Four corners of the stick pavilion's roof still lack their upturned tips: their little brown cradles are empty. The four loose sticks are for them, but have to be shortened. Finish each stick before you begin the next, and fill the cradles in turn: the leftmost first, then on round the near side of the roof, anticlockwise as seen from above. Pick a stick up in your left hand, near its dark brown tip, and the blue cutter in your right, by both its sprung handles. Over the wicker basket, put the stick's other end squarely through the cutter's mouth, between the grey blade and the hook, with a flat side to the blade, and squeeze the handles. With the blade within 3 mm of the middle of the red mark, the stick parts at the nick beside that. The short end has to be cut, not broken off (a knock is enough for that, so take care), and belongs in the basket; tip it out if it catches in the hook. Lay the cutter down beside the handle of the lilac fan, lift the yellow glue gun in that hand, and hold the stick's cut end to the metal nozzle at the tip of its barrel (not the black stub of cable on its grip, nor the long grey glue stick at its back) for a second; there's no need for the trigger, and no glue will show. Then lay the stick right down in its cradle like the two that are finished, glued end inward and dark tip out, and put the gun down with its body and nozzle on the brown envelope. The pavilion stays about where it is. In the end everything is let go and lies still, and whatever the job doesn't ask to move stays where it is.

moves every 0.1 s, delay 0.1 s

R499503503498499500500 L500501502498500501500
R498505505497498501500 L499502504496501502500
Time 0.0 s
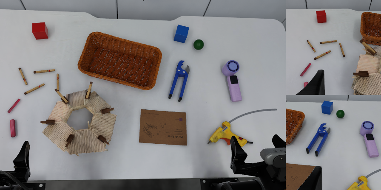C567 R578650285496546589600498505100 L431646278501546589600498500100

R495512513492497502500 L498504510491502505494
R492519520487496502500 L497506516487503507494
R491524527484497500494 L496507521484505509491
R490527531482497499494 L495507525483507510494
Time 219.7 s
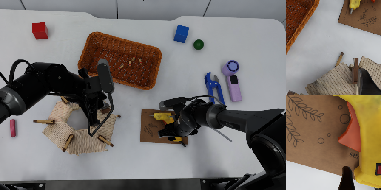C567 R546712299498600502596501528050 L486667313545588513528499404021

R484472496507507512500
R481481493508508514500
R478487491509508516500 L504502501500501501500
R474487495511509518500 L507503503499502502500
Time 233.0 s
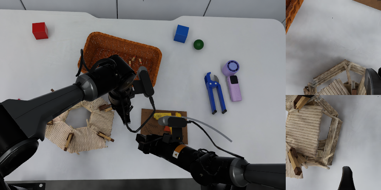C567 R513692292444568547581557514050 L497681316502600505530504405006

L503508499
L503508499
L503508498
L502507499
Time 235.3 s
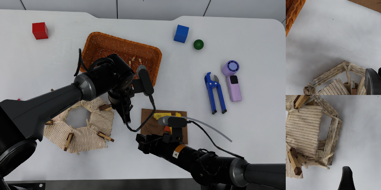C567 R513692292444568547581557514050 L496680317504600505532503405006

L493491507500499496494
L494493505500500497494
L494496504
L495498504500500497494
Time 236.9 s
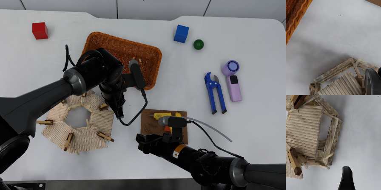C567 R513692292444568547581557514050 L493680319507600504533502406006

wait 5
L501501500
L501502499500500501494
L502503498500501502494
L502505498
L502506498499501502494
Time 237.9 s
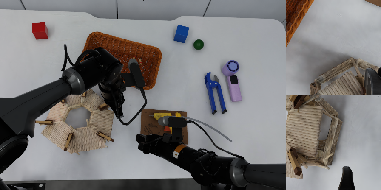C567 R513692292444568547581557514050 L493679319508600505533502406006

L501507498
L501508499499501503494
L500508499499501503494
L500508499499501503494
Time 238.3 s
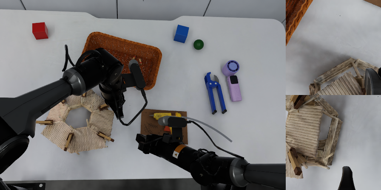C567 R513692292444568547581557514050 L493680319507600504533501406006

L500506499
L499506499
L500505499
L500505499
L500506499
L500506499
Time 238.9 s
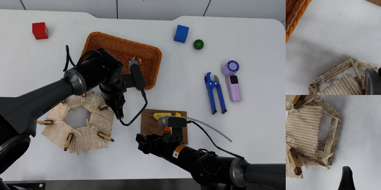C567 R513692292444568547581557514050 L493681319507600503533501405006

L500504499
L499502500
hold
hold
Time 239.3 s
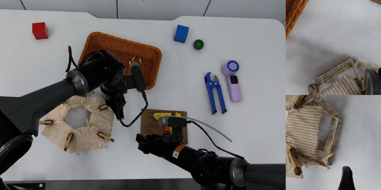C567 R513692292444568547581557514050 L493682319505600503532501405006

hold
L500500500500499500516
L500500500500500500516
L500500500500500500511
hold
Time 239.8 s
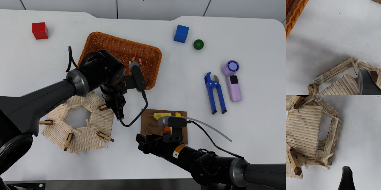C567 R513692292444568547581557514050 L493682319505600503532501405021

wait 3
L500497500
L500494500
L501484501502500496500
L503474501503500492500
L504463502505500486500
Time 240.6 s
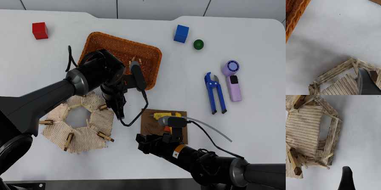C567 R513692292444568547581557514050 L493679319507600505532503405021

L506457502505500481500
L505465501504500483500
L505473502504500486500
L503485502502500491500
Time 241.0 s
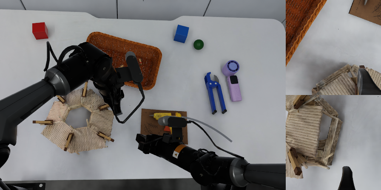C567 R513692292444568547581557514050 L494668320523597510532502405021

L502492501501500495500
L501495501501500497500
L500496501
L500496501
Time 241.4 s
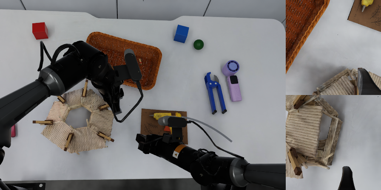C567 R513692292444568547581557514050 L495667320525596510532502405021

L500496501
L501496501
L501497500
hold
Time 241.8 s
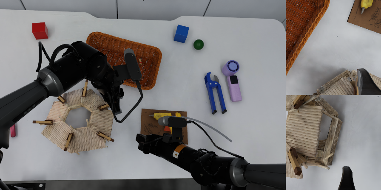C567 R513692292444568547581557514050 L495666319527596511531502405021

hold
hold
hold
hold
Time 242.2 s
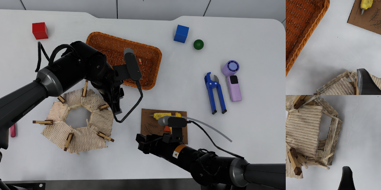C567 R513692292444568547581557514050 L495666319527596511532502405021

hold
hold
hold
hold
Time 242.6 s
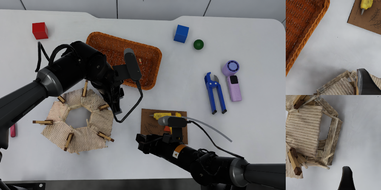C567 R513692292444568547581557514050 L495666319527596511532502405021

hold
hold
hold
hold
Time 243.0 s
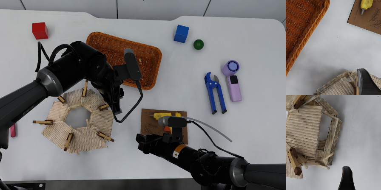C567 R513692292444568547581557514050 L495666319527596511532502405021

done
